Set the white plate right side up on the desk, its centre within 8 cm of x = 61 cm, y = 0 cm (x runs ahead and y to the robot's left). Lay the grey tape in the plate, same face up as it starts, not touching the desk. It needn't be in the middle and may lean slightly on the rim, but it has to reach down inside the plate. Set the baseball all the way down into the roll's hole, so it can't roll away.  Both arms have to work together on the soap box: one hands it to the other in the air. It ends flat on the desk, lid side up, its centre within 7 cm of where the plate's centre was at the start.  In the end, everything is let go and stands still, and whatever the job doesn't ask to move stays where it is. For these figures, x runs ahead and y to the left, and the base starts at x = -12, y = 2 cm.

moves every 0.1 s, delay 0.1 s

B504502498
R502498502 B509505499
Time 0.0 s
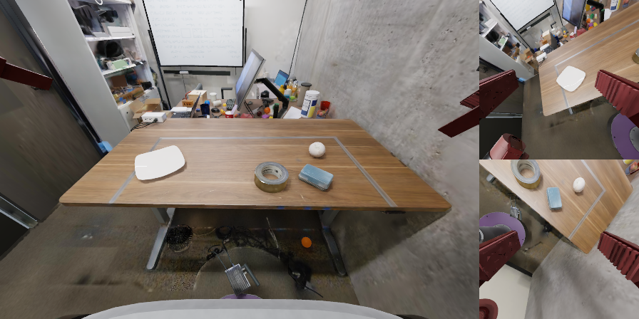C539 R599532319500592540577474559092e650485219 L405513330500555583588540473092e344529299 E500539

R502499501 B513507500
B516509500
R501499501 B517510500
R501499501 B517510500
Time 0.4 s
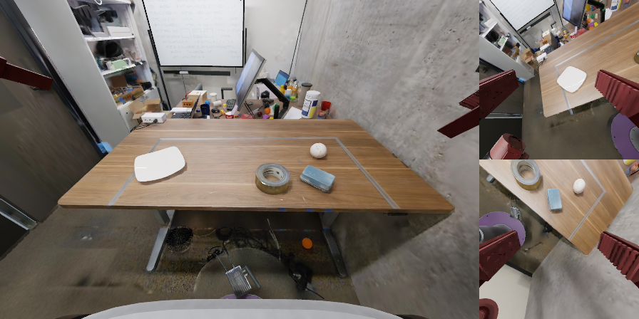C539 R595532322500592540577474559092e646484221 L402513333500556583588540473092e341529301 E500539

B517510500
B517510500
B517510500
B517510500
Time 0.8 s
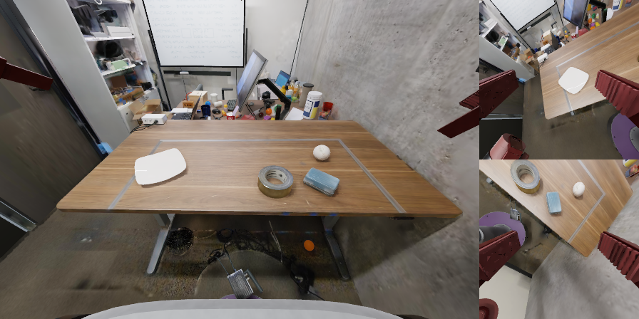C539 R598532321500592540576474560092e650485221 L405514330499556583588540474092e344530298 E500539

B517510500
B517510500
B517510500
B517510500
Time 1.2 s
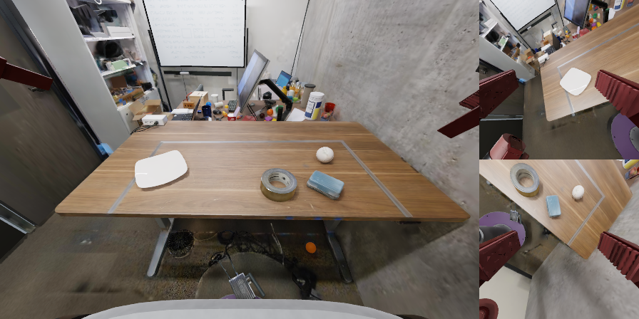C539 R600532323500592540577474559092e651485222 L406514335500556583588540473092e345530303 E500539

B517510500
B517510500
B517510500
B517510500
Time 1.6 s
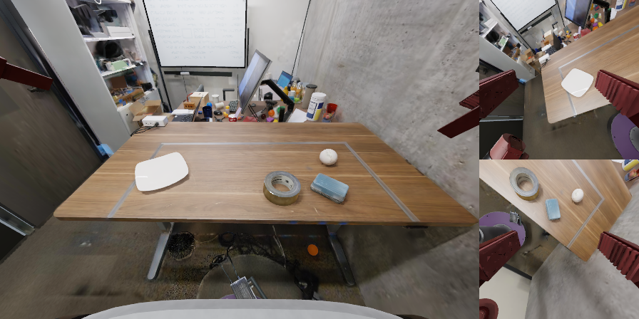C539 R599528319500592540577474559092e649481218 L405509331500556583588540473092e344525299 E500539

B517510500
B517509500
B517509500
B516509500
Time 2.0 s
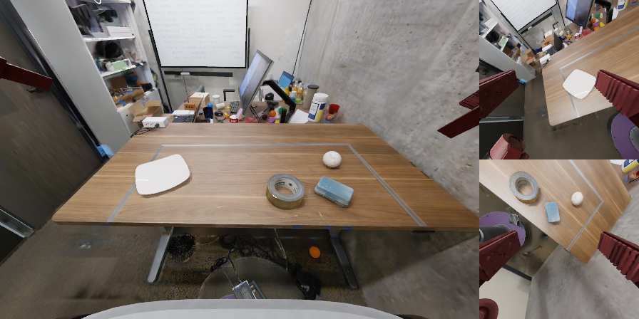C539 R598534319500592540577474559092e649487218 L405516330500556583588540473092e343532299 E500539

B516510500
B517510500
B517510500
B517510500
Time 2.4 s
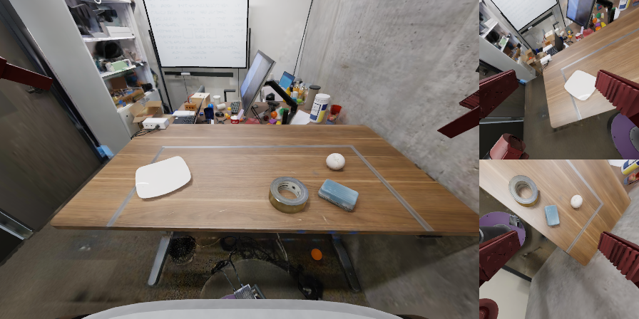C540 R598535317500592540577474559092e648488216 L405516329501556583588540473092e343532298 E500539

B517510500
B517510500
B513508500
B508505500
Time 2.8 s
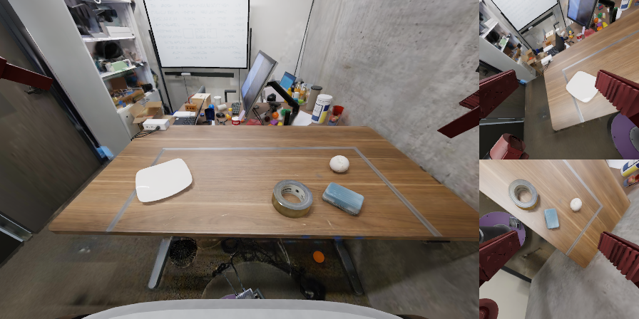C539 R593534319500592540576474560092e644487219 L399516329500556583588540474092e338531297 E500539

B504503500
hold
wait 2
L501503503498501501500e500501500
L502513509491502502500e499503500
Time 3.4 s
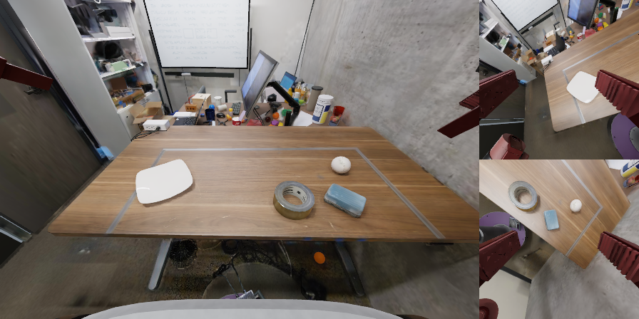C540 R599534318500592540577474559092e649487217 L406516330501556583587540472092e344532299 E500539

L503527516483503503500e498506500
L504540522476505503500e496510500
L504551525469506501500e495513500
L503559525465507498500e495514500
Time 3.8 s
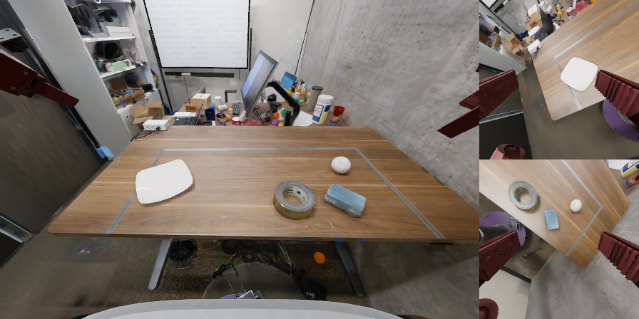C540 R599534318500592540577474559092e649487217 L407530338503578563583533456092e343535299 E500539

L502565524462507493500e494517499
L501568523461505488500e494518499
L499568523463503484500e494519499
L495566525467499480500e494519499
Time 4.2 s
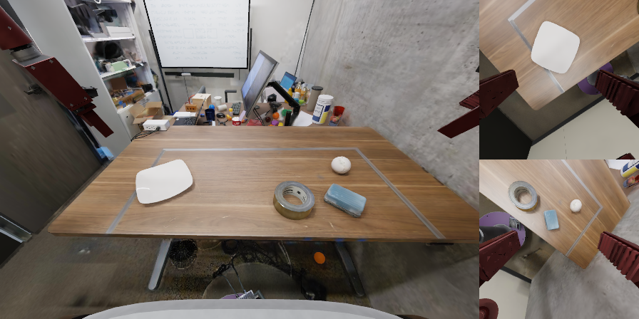C540 R599534318500592540577474559092e649487217 L408558348518598510579491439092e341542298 E500539

L490564527471494477500e494520498
L484561530476490477500e494520498
L477559533482486478500e495519498
L471557533487483481500e495519497
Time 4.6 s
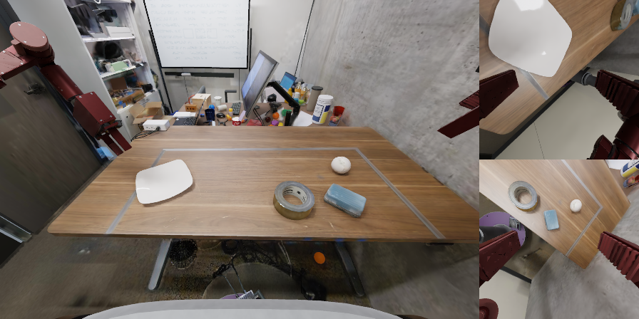C540 R599534318500592540577474559092e649487217 L403585361551583476572444459092e338550298 E500539

L465553531491482485500e496517498
L463548527495483489500e497515498
L465540522497485493500e497512498
L472529515499489495500e498509499
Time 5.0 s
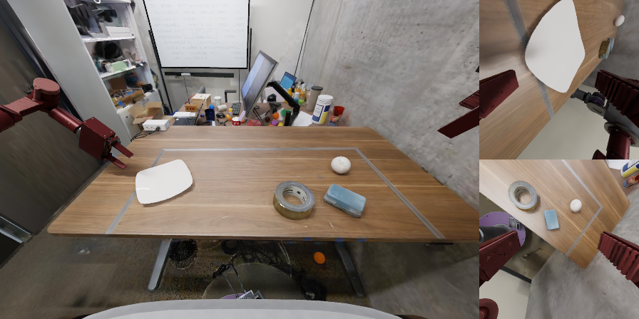C540 R599534318500592540577474559092e649487217 L389606374572567484565426484092e336557297 E500539

L483517508500494498500e499505499
L494506503e500502500
hold
hold
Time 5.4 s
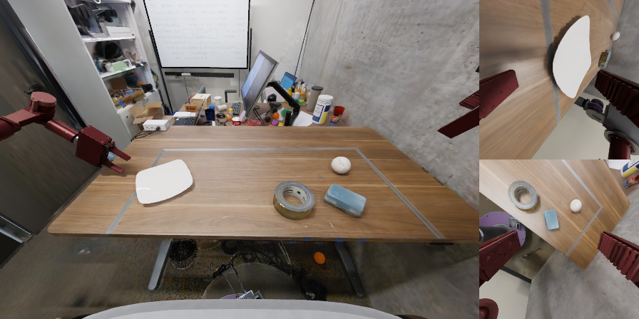C540 R599534318500592540577474559092e649487217 L382613377575565489564424490092e336559296 E500539

hold
hold
R494510502499494499468 L500500500500500500460
R488520503497488497468 L500500500500500500460
R480533505495481496489 L500499500500500499467
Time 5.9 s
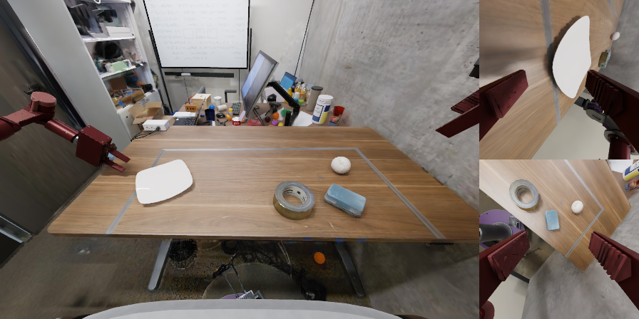C540 R598537318499592539573474564066e650487219 L382613377576565489564424490063e336559296 E500539

R474543507494475495500 L499499500500500499480
R472547507493473494500 L504506499500500500493
R472548507493473494500 L509511499e498512498
R472548507493473495500 L513515498e498515497
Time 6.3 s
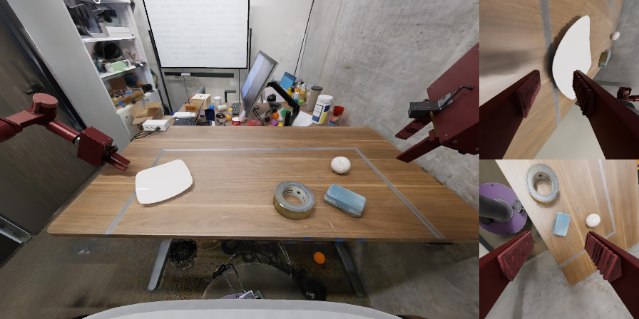C540 R587555321494596529541476588060e651487233 L384614377576564489563423490037e336560296 E500539

R472548507493473495500 L516520498
R472548507494474494500 L514516498
R472548506493473494500 L512510498
R472547506493473494500 L511507498
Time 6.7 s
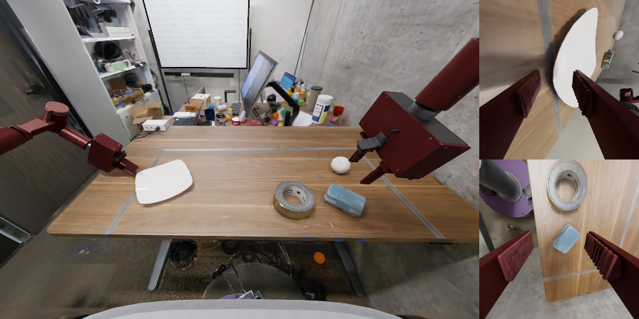C540 R575575325492598516499484599060e647487254 L390621376576564489563423490036e335564295 E500539

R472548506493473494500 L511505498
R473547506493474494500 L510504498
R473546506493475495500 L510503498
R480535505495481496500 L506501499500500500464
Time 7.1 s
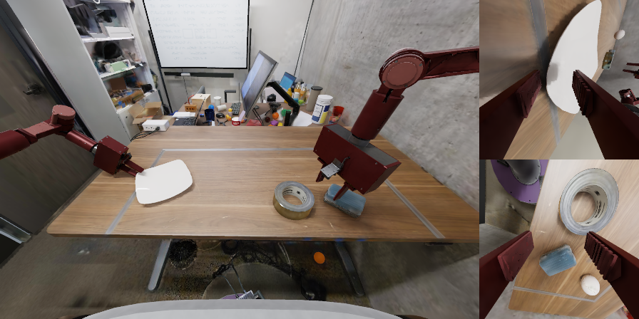C540 R563595328497600504458495591060e637490277 L395623376576564489563423490036e334565294 E500539

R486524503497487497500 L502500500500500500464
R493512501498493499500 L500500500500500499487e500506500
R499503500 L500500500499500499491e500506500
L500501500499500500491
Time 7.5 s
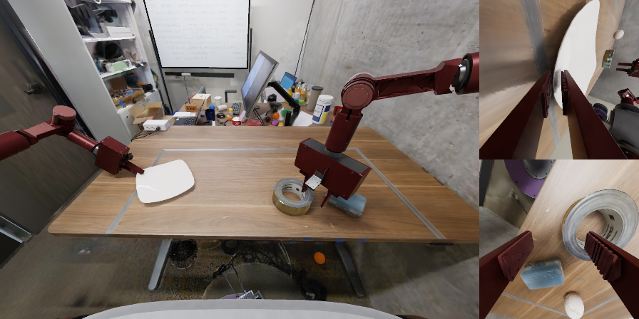C540 R558604329500600499443501582060e630493288 L396623375576564489563423489010e334566294 E500539

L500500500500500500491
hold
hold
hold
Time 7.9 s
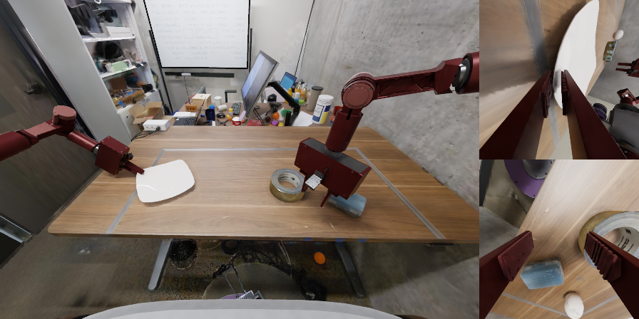C540 R558604329500600499443501582060e630494288 L396623375577563489563423490009e334566294 E500539

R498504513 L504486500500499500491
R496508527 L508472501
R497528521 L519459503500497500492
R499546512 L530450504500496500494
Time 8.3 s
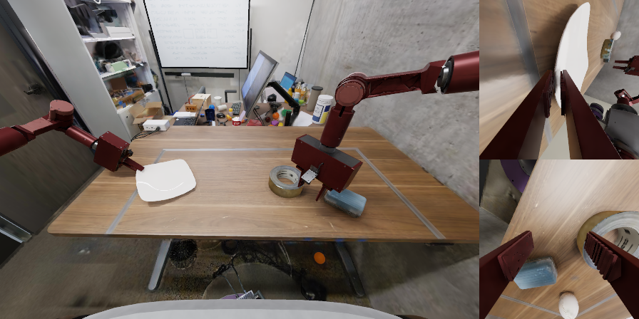C540 R556607336499600500443500582060e628496292 L400616375576564490563423492006e334564294 E500539

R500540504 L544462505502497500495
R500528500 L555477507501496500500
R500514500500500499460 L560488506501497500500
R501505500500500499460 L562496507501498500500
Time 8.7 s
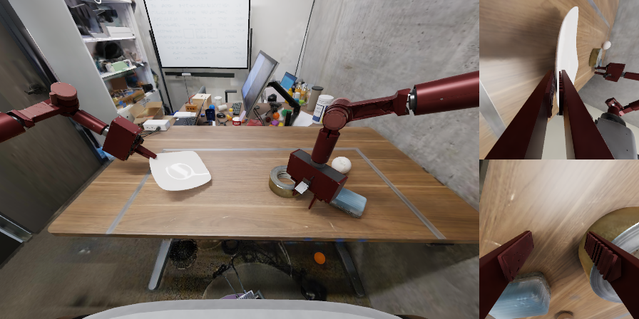C540 R556622338499600499443500582048e626501299 L419603378576565495564424497004e336559296 E500539

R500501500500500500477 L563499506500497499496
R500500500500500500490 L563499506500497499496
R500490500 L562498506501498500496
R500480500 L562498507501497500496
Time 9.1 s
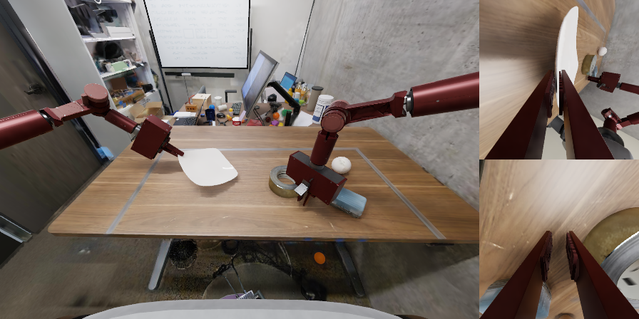C540 R557622338500600499443501582015e625501299 L446603381577564499564423500004e343556303 E500539

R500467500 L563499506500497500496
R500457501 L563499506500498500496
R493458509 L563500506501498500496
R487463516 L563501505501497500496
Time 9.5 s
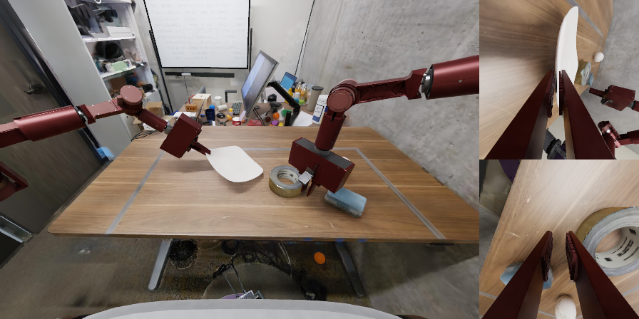C540 R556607339500600499443501582014e626497295 L473603384576565503564424503004e356553313 E500539

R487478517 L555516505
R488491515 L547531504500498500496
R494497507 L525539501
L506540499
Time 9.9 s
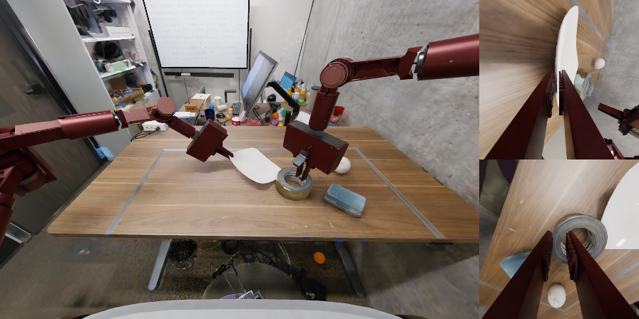C540 R551599345500600500443500582014e622496296 L494611387576564507564423505005e369553320 E500539

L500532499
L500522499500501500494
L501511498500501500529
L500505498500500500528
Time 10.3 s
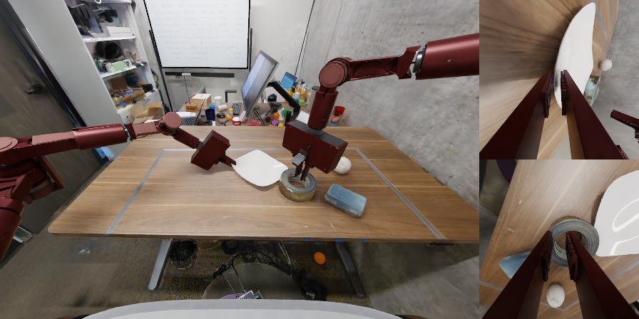C540 R551599346500600500443500582014e621496296 L495622387577564507564423505016e370559321 E500539

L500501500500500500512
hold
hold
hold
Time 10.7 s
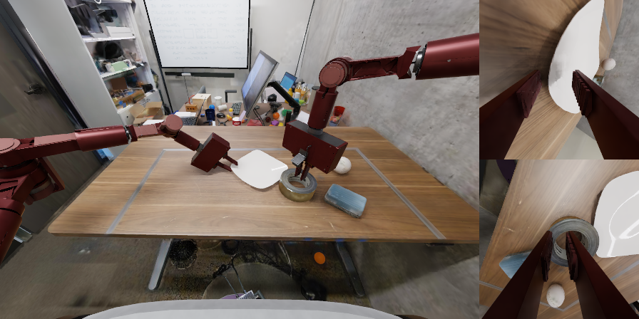C540 R551599346500600500443500582014e622496296 L495624386576564507564423505036e370560321 E500539

hold
R508502502500500500540
R517505502500500500540
R527509503500501500522
R535513505500501500505
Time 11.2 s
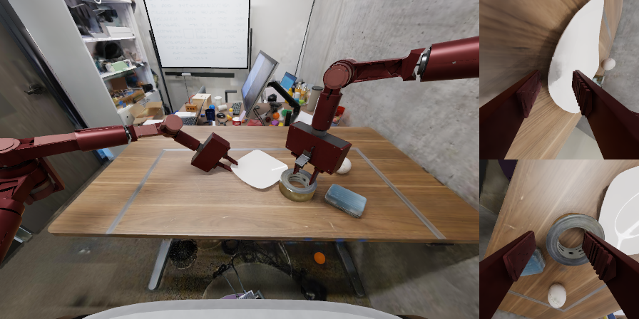C540 R556600346500600499443501582056e624497295 L495624386576564507564423505036e370560321 E500539

R525526504
R513538502
R505538500
R502534499
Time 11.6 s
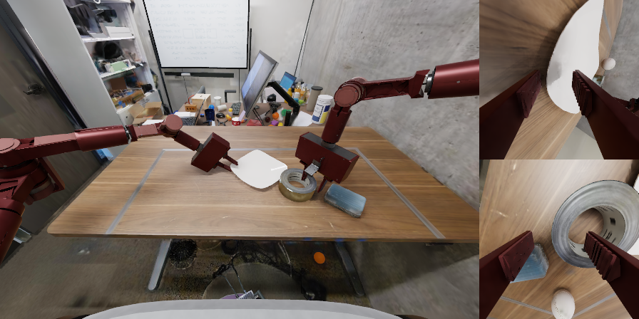C540 R565612347500600499443500582059e630501296 L495624386576564507564423505036e370560321 E500539

R500524499
R500516500
R500509500500500500460
R500504500500500500460
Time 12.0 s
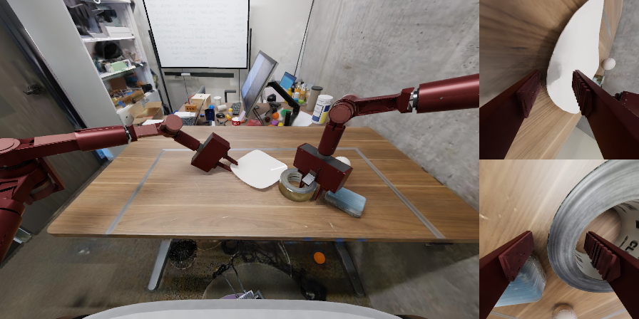C540 R565621347500600499443500582048e630504300 L495624386576564507564423505036e370560321 E500539

R500501500500500500477
R500500500500500500486
R501491500500500500486
R500481500500500500486
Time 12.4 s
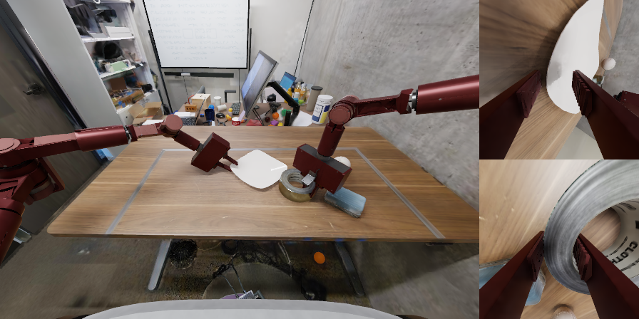C540 R565622347500600499443500582029e630504300 L495624386576564507564423505036e370560321 E500539

R500468501
R499457502
R492458507
R484462512
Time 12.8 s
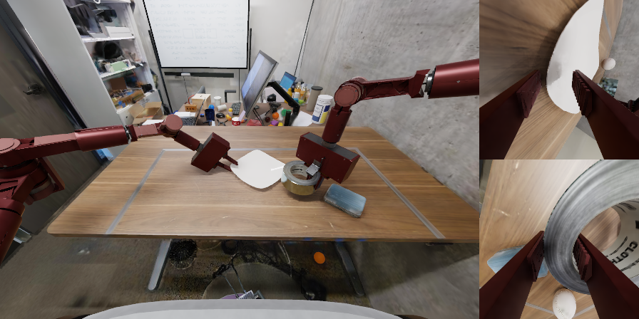C540 R565608347500600499444501583029e630500296 L495624386576564507564423505036e370560321 E500539

R483477512
R484490510
R492497506
R498499502
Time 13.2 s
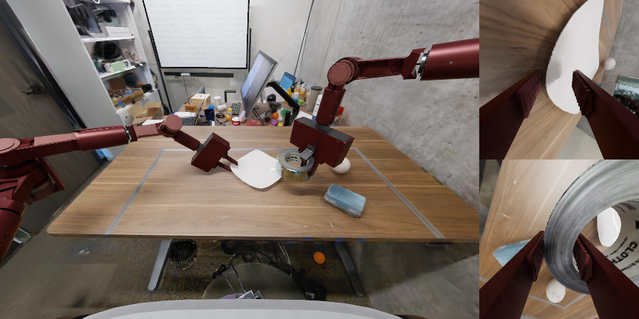C540 R558599352500600499444501583029e625498297 L495624386576564507564423505036e370560321 E500539

hold
hold
hold
hold
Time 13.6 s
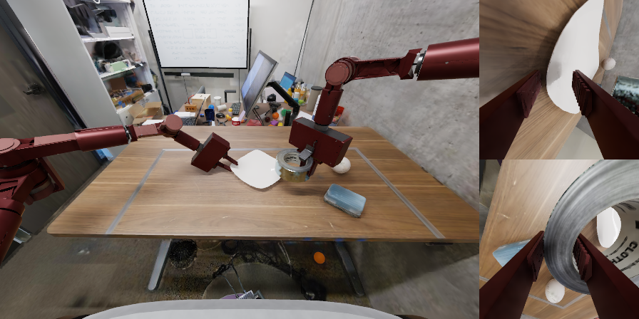C540 R558599352501600499443501582029e623499298 L495624386576564507564423505036e370560321 E500539

R491501507 L491499499
R481503513 L483497498
R469505522 L478494499501501500500
R460506528 L475491499
R456507530 L476487499507508500500
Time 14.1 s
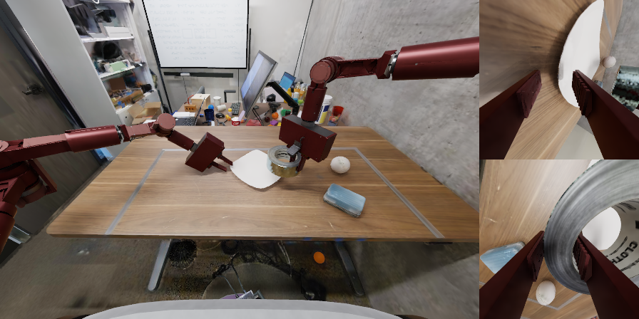C540 R549600360500600499444500583029e615502303 L488622385576564506564424503036e365560319 E500539

R456509530 L479484498514516500500
R463522525 L481481498514517500500
R470534520 L481480498514518501500
R485535509 L481478499515518501500
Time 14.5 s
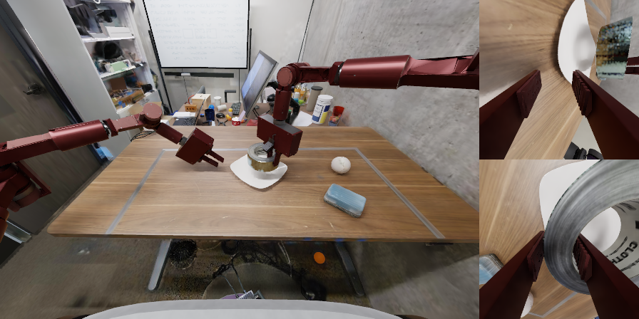C540 R531607372500600499444500583029e598511313 L479615384577564500562426473036e360561317 E500539

R496531501 L481478499515518501500
R500523500 L482480499514517501500
R500516500 L484481499514516500500
R500509500500500500526 L488486499510511500500
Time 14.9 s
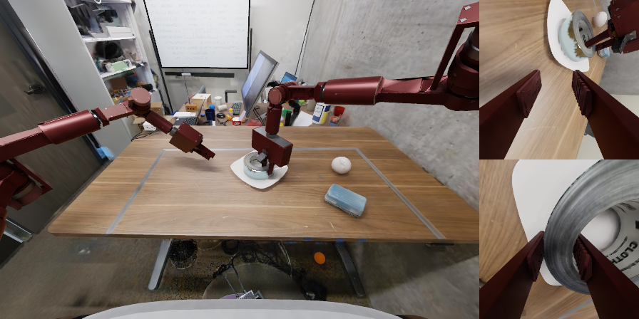C540 R529619374500600499443501582029e594517317 L471606383575565494550436441036e359560316 E500539

R501503500500500500526 L491490499506507501500
R500501499500500500509 L496495499503504500500
R500501500
hold
